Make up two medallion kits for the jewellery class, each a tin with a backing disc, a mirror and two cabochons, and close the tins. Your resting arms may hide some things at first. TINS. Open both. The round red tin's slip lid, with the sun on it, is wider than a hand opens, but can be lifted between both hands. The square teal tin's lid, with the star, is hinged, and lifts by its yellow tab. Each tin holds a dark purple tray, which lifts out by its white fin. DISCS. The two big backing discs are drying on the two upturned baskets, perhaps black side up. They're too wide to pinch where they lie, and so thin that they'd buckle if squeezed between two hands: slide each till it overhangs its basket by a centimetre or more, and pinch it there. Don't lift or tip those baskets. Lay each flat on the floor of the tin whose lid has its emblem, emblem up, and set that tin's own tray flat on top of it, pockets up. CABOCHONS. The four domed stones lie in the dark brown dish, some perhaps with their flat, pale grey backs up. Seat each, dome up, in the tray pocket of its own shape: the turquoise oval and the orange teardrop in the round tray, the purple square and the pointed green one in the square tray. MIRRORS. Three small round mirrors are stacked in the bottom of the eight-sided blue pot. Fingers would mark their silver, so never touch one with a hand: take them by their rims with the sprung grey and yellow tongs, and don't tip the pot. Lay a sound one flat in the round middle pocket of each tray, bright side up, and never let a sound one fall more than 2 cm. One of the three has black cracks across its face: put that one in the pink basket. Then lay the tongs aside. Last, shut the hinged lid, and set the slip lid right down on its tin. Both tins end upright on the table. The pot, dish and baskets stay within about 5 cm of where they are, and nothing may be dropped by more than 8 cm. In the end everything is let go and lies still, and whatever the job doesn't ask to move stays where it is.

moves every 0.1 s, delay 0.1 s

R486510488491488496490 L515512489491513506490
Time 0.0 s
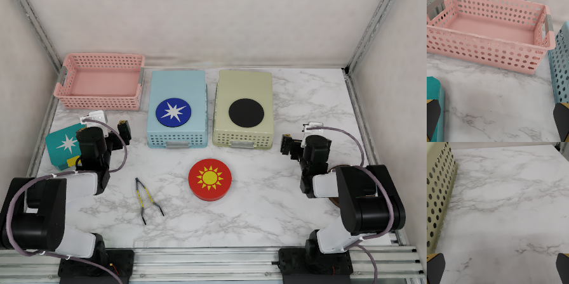C559 R577720388513543589599498487093 L420710393490535593599495513093

R471519477483475492490 L531524479482525511490
R464516471482469490484 L539523472480532514484
R463508471484467490489 L542517470482534514489
R461504471487466490484 L543512470485535513483
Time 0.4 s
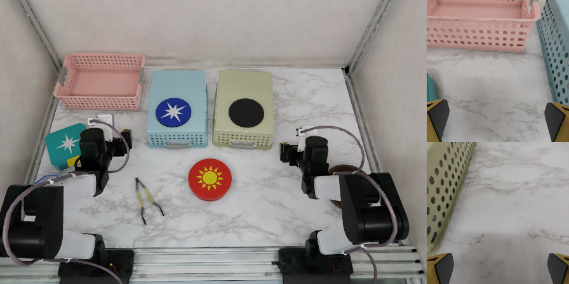C559 R571723383501554584599491504076 L426715389502546589600505495076

R460502471488465491489 L544511470486536512488
R457498473490463492482 L544507470487537511482
R456494474491462494487 L545502472489538510488
R454489475494460495480 L545496474492538508482
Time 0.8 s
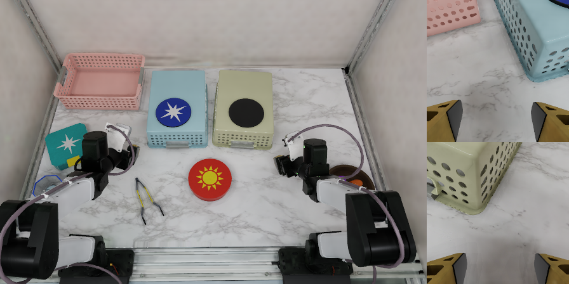C559 R561726374481565574592486536054 L438720380522561576592512463054

R453486474495459496486 L544494474494538507487
R453486473497459498479 L544495474495538506481
R454485473498459499486 L543494474496538504488
R455484473499460501482 L544493475498538503483
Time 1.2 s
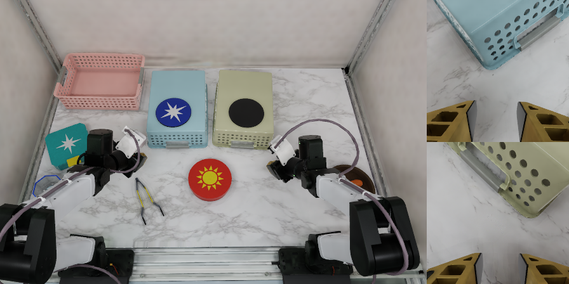C559 R549724366460571558572486568028 L450721372541568560573515434030

R455483474500460502488 L543494475498538502489
R454484474501460504494 L544497473497538500489
R454487473500461505500 L543499473496537499495
R455490472500462506500 L543499472497536497500
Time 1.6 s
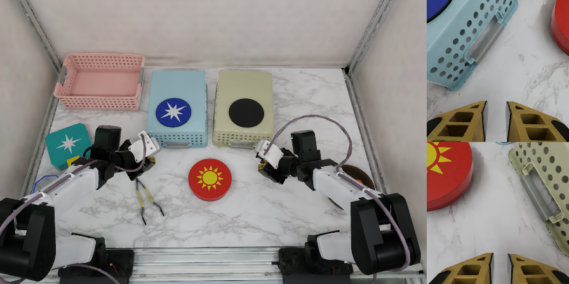C559 R537721360442570540543485589013 L461720366556571543546516413014

R456489473500464507500 L543498471497536496500
R461493476499470507500 L542499471497535495500
R466498478498475507500 L541499471496533494500
R478501484497484505500 L537502474496529493500
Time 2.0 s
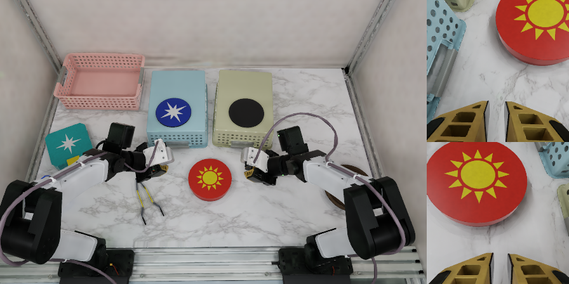C559 R526721353430568520514487598013 L473722359567571521516514402013

R487501490497491504500 L533505476495524493500
R492496495499495503500 L522505482495516495500
R493494497500496503500 L513503488495509497500
R493493497500496503500 L507498493497505497500
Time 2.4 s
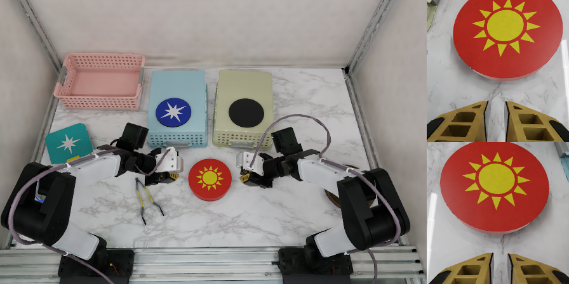C559 R524723351428568513507489599013 L480726353571570505497510401013

R493493497500496503500 L506495495497504497500
R493493497500496503500 L506495495497504497500
R493493497500496503500 L506495495497504496500
R494494498499496503500 L506495495497504496500
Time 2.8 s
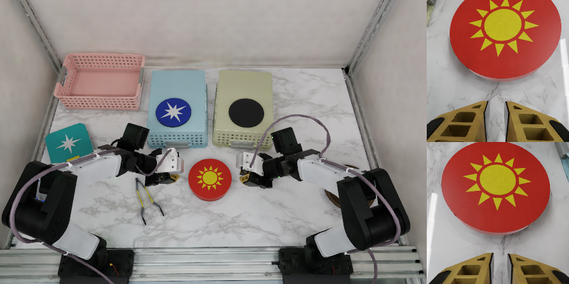C559 R523723350428568512506489599013 L481726352571570505496510401013

R496495499499498502500 L506495495497504497500
R498498498 L505495496498503497500
R500501497 L503497496498502498500
R501501497 L502500495
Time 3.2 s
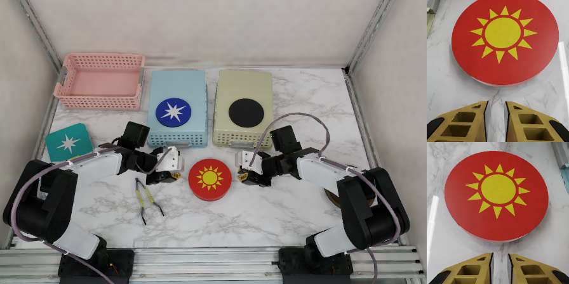C559 R522721351426566511504488599013 L482725353573568503494510401013

R501501498 L501501496
L500501498
hold
hold
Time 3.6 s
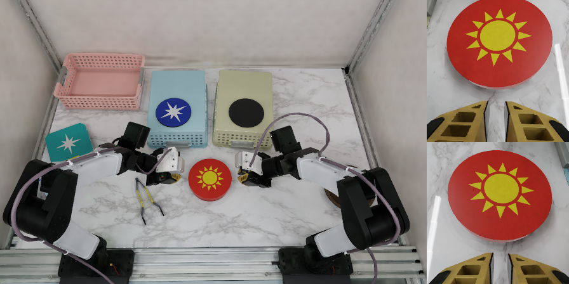C559 R522721350426566510504490599013 L482725351574567501493509401013

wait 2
R498508504498501500500 L504509503498499501500
R495516507495501500500 L507517506495498501500
R495521507494501499500 L507522506494498502500
R495518508495501499500 L504519508495498501500
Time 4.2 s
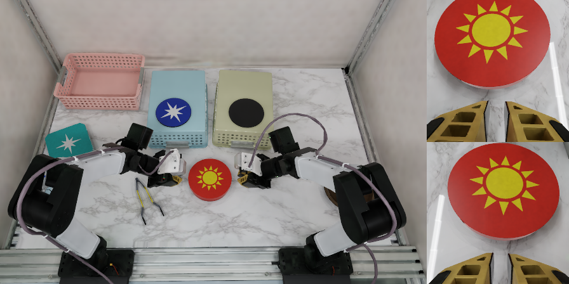C559 R522725350427568506504494600013 L483729350572569496492502400013

R495510509497501500500 L504511511498498500500
R494508509498501500500 L505508512500498500500
R494506508 L506504511501498500500
R494505507499501501500 L506503509501499499500
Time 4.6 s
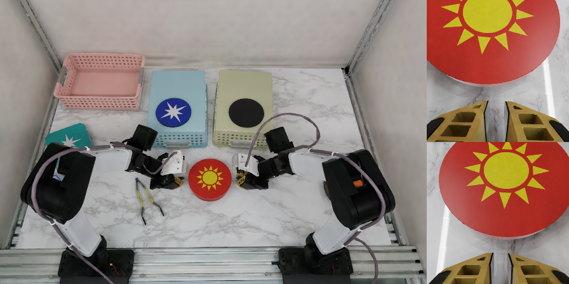C559 R521730350428570502503500600013 L483735350571570491492496400013

R495502507 L505501509
R496501507 L503500509
R497499507 L503498508503498499500
R497499506 L503497508503498499500
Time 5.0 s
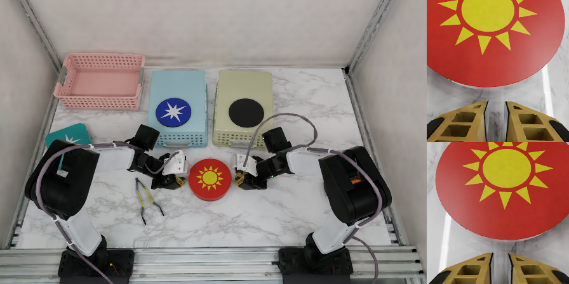C559 R520731350428570501503502600013 L484736350570571490492494401013

R497499506 L503497508503498499500
R497499506 L503497508503498499500
R498499505 L502497507503498499500
R498499504 L501498505
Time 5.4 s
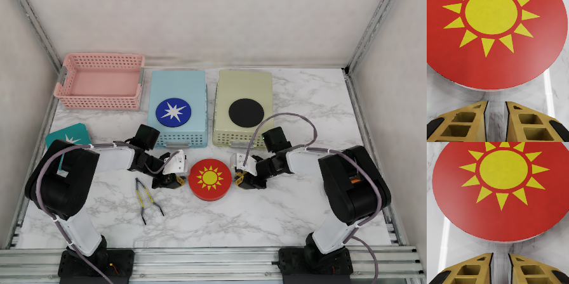C559 R520731351428570502504501600013 L485735351571570491492495400013

R499499502 L500499503
hold
hold
hold
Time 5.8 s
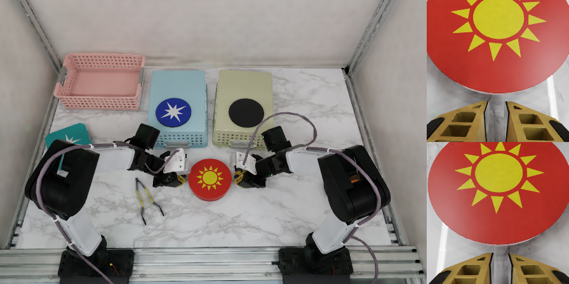C559 R520731352428569502504501600013 L485735352572570493493497400013

hold
R497500500500500499500 L502501499
R494500500 L505500500501500502500
R493499500501499499500 L506499499
R494499501 L506498500501501501500
R492496501502498502500 L508494500502502497500
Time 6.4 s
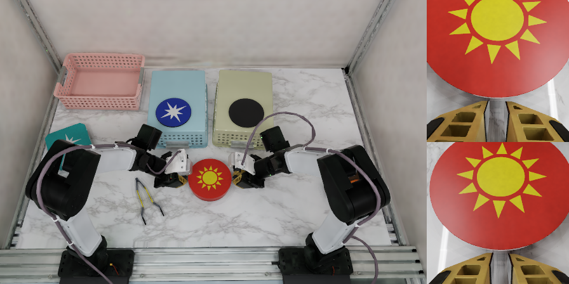C559 R519731352428569502504501600013 L486736352570571493494497400013

R490493501503497504500 L510490500502503495500
R489491501504496505500 L512487500502504493500
R487489501504495507500 L514485499503505491500
R487484499503495507500 L515480498502506491500
R487480497502494507500 L515476496501506491500
R488470494500494506500 L513467493500506492500
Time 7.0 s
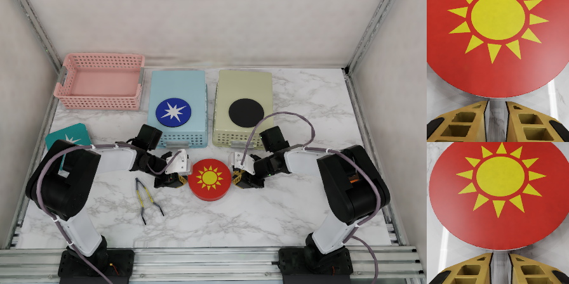C559 R518731352428569502504502600013 L486736352570571493494497400013

R490462491499495505500 L512457491498506493500
R489452495502495507500 L512448491500507492500
R487445501506496508500 L513445491501508492500
R470455510507497509500 L498459493502510491500
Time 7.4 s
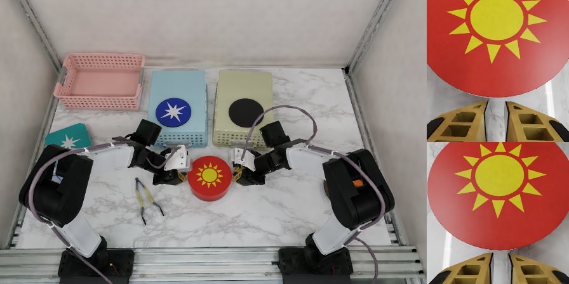C559 R518724352428570501504503600013 L486729352569572493494496400013

R454465517507498509500 L485471497503512490500
R443475517506498508500 L474480500502511490500
R442484518506498507500 L473482500501510488500
R444490518505499506500 L475482501500510487500
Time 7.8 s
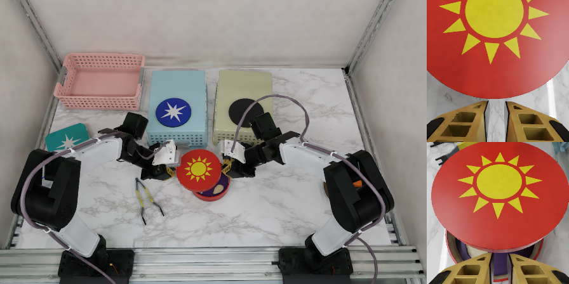C559 R508717355426567501503501600013 L475725354567574493493497400013

R444491518506499505500 L476485501499510487500
R442488520507499506500 L476487500497509487500
R441485522508499506500 L476488498496508487500
R440484522508498507500 L476488499496506487500
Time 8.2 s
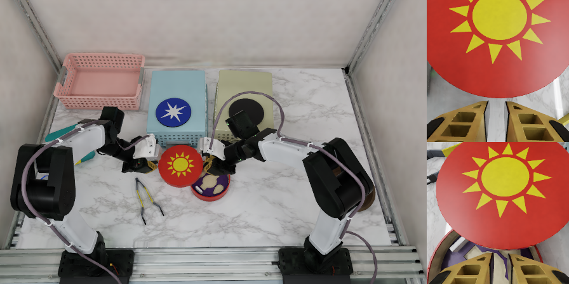C559 R494720357427568499502503600013 L461725360567574494492500400013

R440484522508498508500 L477488501496505486500
R442486520509498508500 L480492503496503487500
R443488518509498509500 L482495504495501487500
R453494515510498509500 L494503499495501487500
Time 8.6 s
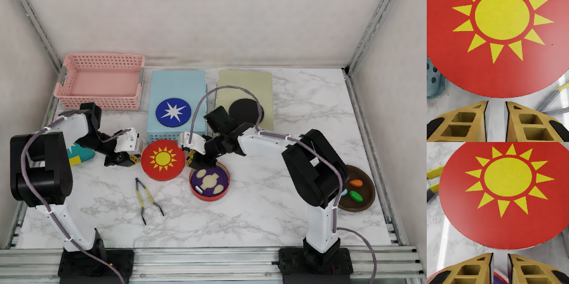C559 R481721362427568499501503600013 L448726366568574497492502400013

R462498514510498510500 L503509495495501487500
R473504512510498510500 L513516488494502487500
R476507512510498510500 L517521488494502487500
R478504509510498509500 L518518484492502487500
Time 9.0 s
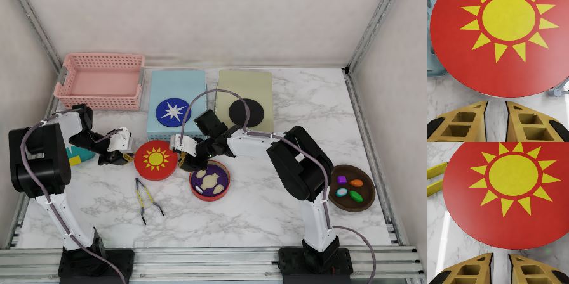C559 R475727363427569498501504600013 L442731369568573498493503400013

R481502506509497509500 L520513481491502487500
R481494505510497509500 L520503481492502487500
R481489505510497509500 L520498481492501487500
R482488505510497509500 L521496481492501487500
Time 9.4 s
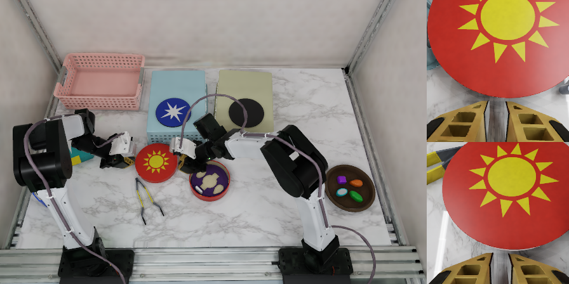C559 R475732364427569499502504600013 L442737369568573498493503400013

R482488504509497508500 L521496480491501487500
R482488504509497508500 L521495479491501487500
R482488504509497508500 L521495479491502487500
R482488504509497508500 L521495479491502487500
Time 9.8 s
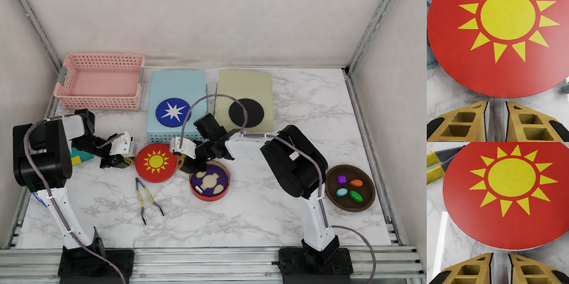C559 R475732364427568499502503600013 L442737370568573498493504400013

R482488504509497508500 L521494480491501487500
R482488504509497508500 L521494479491501487500
R482492504509497508500 L521498480491501487500
R482495504509497509500 L521502481492502487500
R482498504509497508500 L520504481491502488500
R484501502508496507500 L520506479491502488500
R491505499504497504500 L513504484493501492500
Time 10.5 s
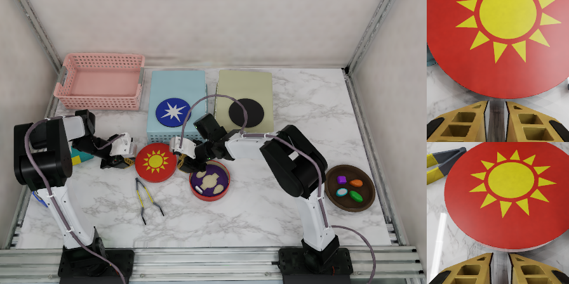C559 R474732365426567500502502600013 L441739370567574499493504400013

R499508496501498500500 L507502489495501495500
R503510495499499499500 L503502492497501498500
R507511495498499497500 L498502496499501500500
R511509495498499497500 L495499493498501499500
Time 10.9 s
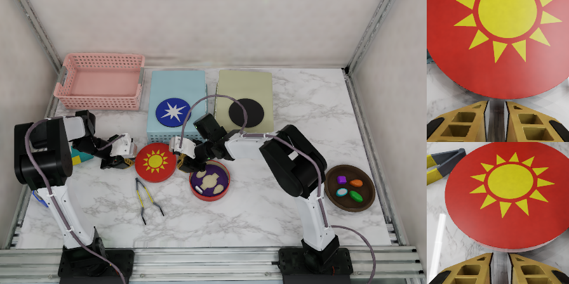C559 R474732365426567500502502600013 L441740370567574499493505400013

R515506495498499497500 L492495490496501498500
R520500493497499497500 L490487487494501497500
R524493491497499496500 L489478484492501497500
R527483491497499495500 L487471487492500498500
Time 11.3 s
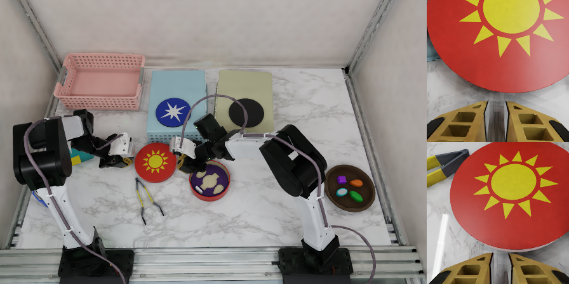C559 R474732364425567498501504600013 L439739371567574500493507400013

R528473491498500494500 L488466490494499500500
R524467489501496495500 L483472491493489506500
R521465488504493495500 L478481490490480511500
R521476483509483491509 L476489486488474512500
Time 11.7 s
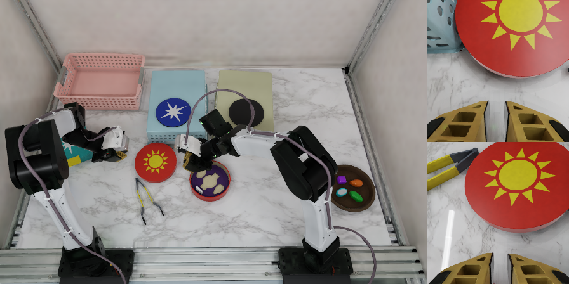C559 R480726362428569496501507600013 L435732374565576504498507400013

R522485480514474488509 L476498483488471512500
R524492476516468487514 L475501485490470512500
R527497473516467486510 L475499489493469512500
R529498469515465486514 L473498492496468511495
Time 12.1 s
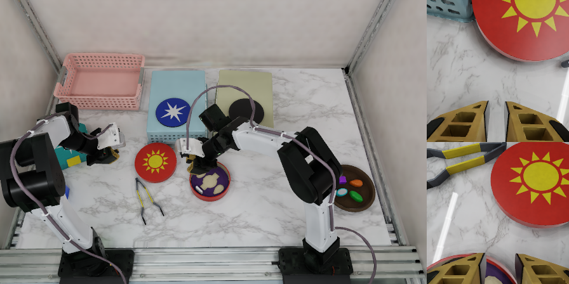C559 R483722357435575488480499598028 L430729371553584513522500403013

R530497467514464487509 L473498493498467510495
R529494470513464489505 L472498493500466509500
R529492472513464490500 L472498495501465508500
R525493477511470492500 L471497496503464507500
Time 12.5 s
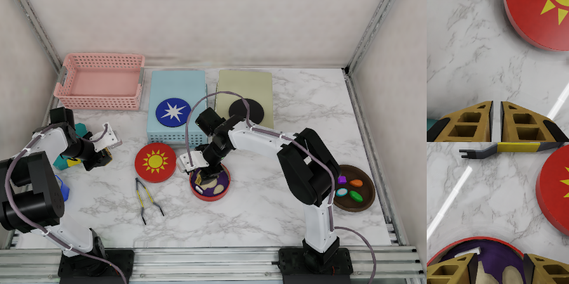C559 R488723349447581477449491586039 L424728369540588526550503413006

R521496482510476493500 L471496497505463506500
R517498488507485494500 L470495497507462505500
R514499493505492495500 L470494498509462504500
R513498496503496495500 L469493499511462502500
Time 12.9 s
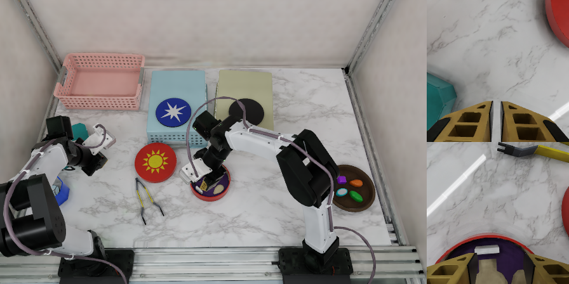C559 R491724344454584472433488573039 L418727368524588540575509434006

R513497497502497495500 L468493500513461501500
R513497496502497495500 L468492500515461500493
R513497496502498495500 L468490500516461499494
R512497497502498495500 L467488500519461498500
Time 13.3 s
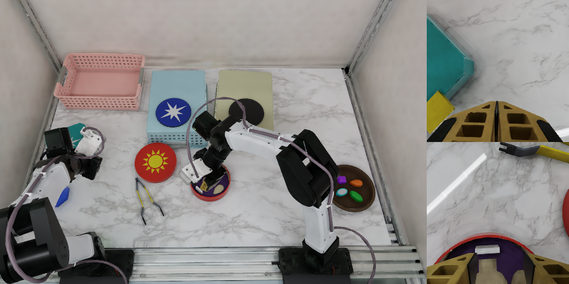C559 R491724344454585472432487572039 L412726367508583554592514464000

R512497497502498495500 L466486501521461497500
R511496497502498496500 L465485500523461496500
R508495497502498498500 L465483501525462496500
R505496498 L467481502527463495500
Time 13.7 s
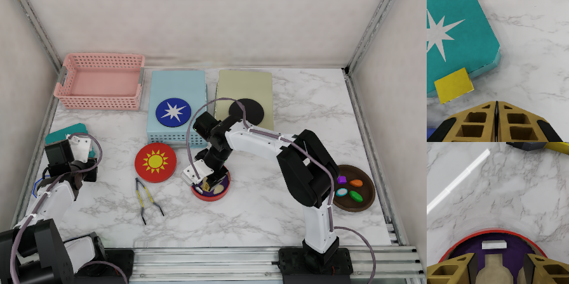C559 R493724344458586473431489571039 L405725366492574567599512499000

R503499498 L469479503529465494500
R502503498 L473485501526471496500
R502504498 L475491498522477498500
R501504498 L482501495513485500500
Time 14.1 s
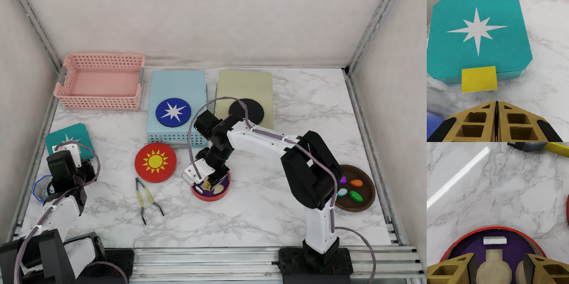C559 R494722344458587474430487570039 L399724365476561575596502529000

R501504498 L488507495505491501500
R501503499 L489504497502494502500
R500502499 L490501498501495503500
L490497498502495503500
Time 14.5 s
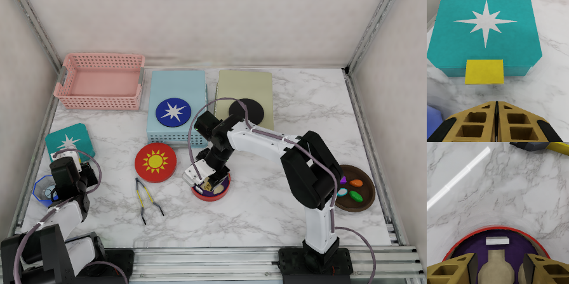C559 R494723343459587473430488570039 L398727364473559576594498534000

L490497498502495503500
L490498498502495503500
L490498498502495503500
L491498498502496503500
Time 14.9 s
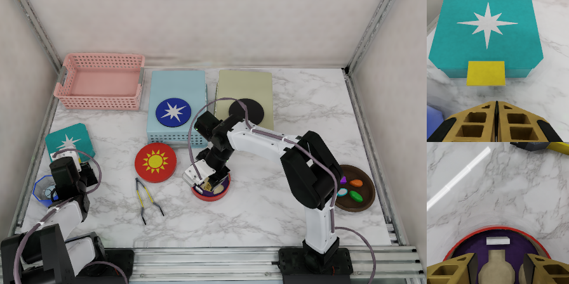C559 R494723343459587473430488570039 L397727364472558576594499535000

L494499498501497502500
L496499499
hold
hold
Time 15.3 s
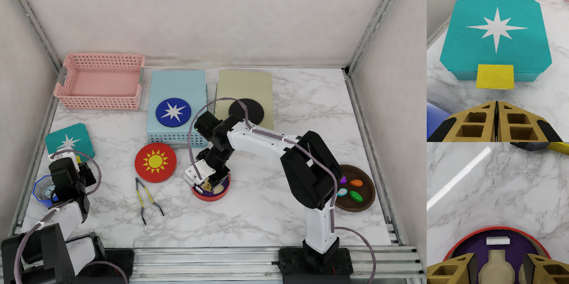C559 R494723343459587473430488570039 L395726363468557576592500538000

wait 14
R498510500498500498500
R496519499496499497500
R496527499495499495500
R495527501495500495500
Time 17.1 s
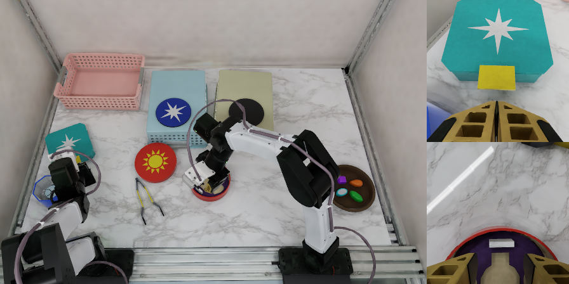C559 R494727342461587470429493570039 L395726363468556576592500539000

R494517505497500498500
R493511507499500499500
R496510505
R498508504
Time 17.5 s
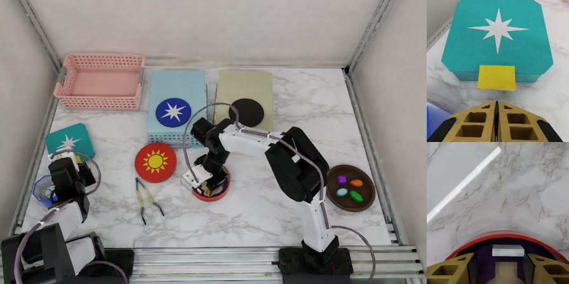C559 R494732342464587466429498570039 L395726363468556576592500539000

R497501505
R496498505
R496498505
R497498505
R497498504
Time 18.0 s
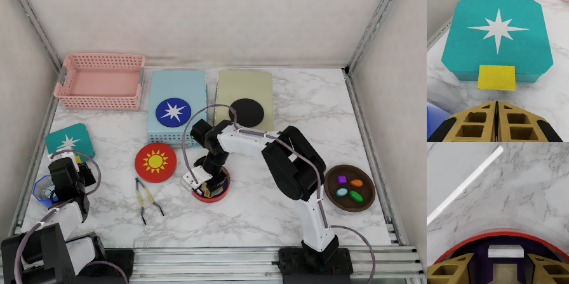C559 R494734342465587466429499570039 L395726363468556576592500539000

R498499503
hold
hold
R502501500
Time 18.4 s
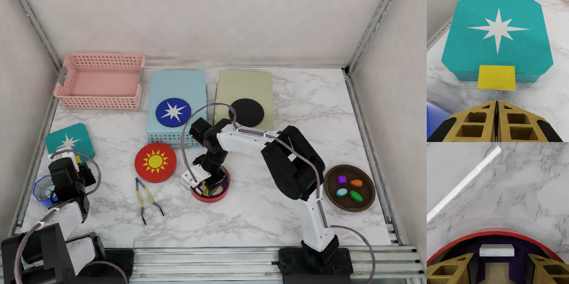C559 R493733343464587466429498570040 L395726363468556576592500539000

hold
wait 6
R501500499500500500461
R501500499500500500461
R501500499500500500476
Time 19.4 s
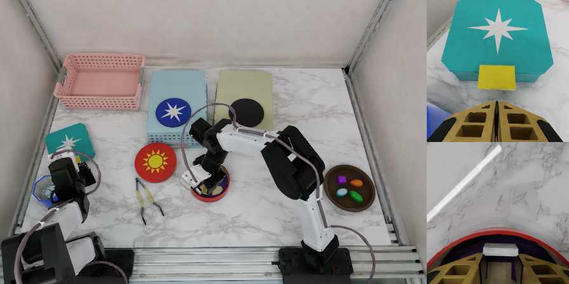C559 R493734343465587466429498570025 L395726363468556576592500539000

R500500499500500500476
R500500499500500500476
R500496499
R500492499501500501490
R500483499503500503490
R500475499505500505490
R500467499506500506490
R500460499508500508490
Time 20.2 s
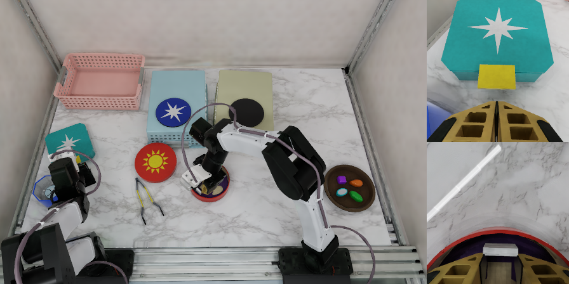C559 R493732343464587467429497570025 L395726363468557576592500539000

R500459499508500508490
R502462497507500508490
R497471483505495505490
R494479467503490503490
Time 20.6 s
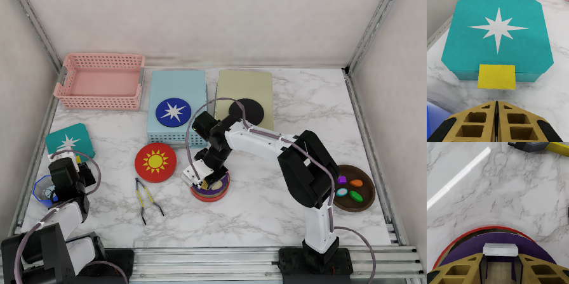C559 R493723343458587473429487570025 L395726363468557576592500539000

R488489449501485501490
R487495439500482501490
R487498437500480501490
R487498439501480502490
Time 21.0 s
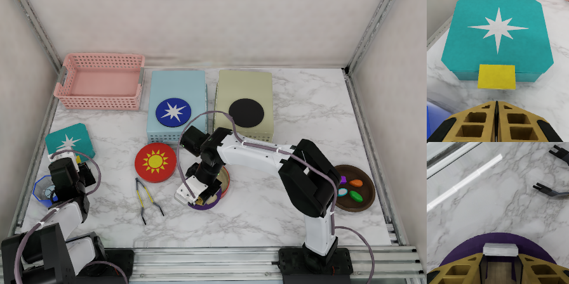C559 R489722327464587466419489558025 L395726363468557576592500539000

R487499444501481503490
R487502449501483503490
R491501469501489504490
R495501488501495504490
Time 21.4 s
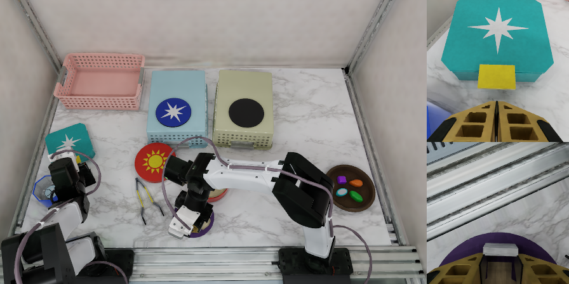C559 R485724308474587459408492539025 L395726363468557576592500539000

R497501500501499504490
R497500504501500504490
R497499504501500504490
R497499504501500504490
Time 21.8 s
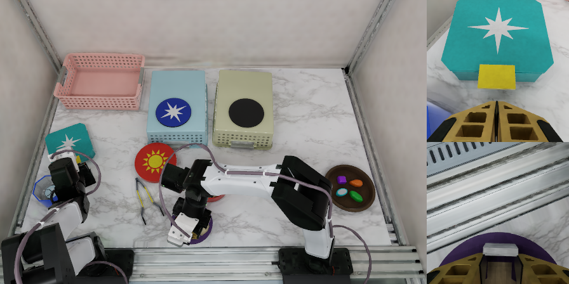C559 R485725305476587458407492537025 L395726363468557576592500539000

R497499504501500504490
R497499504501500504490
R497498504501500504490
R497497503501500503490
R497496501
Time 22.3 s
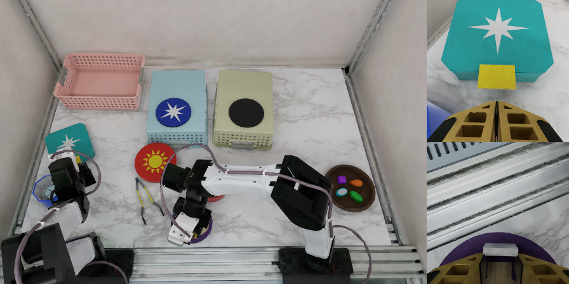C559 R485726306474587459408490537025 L395726363468557576592500539000

R498495500
R499495500
R500495499
R500496499
R500496499
